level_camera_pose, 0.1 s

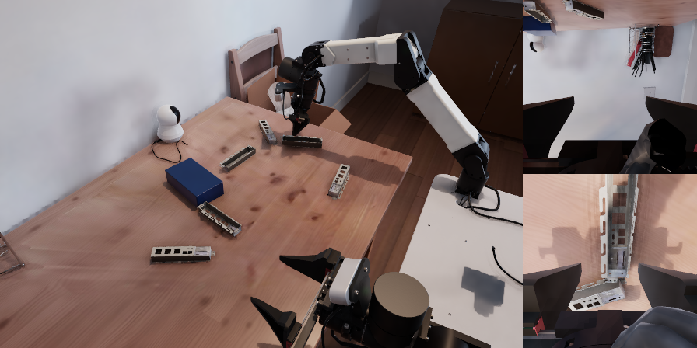R 109 572 952, -17 99 2, -12 0 -99, 58. L 17 458 312, -86 6 50, -50 -5 -86, 88. Camera 628, 0 62 78, 100 0 0
R527643488483599502488500401058 L504614328414506550450495414088

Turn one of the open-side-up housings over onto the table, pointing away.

R527644488484599501488499401058
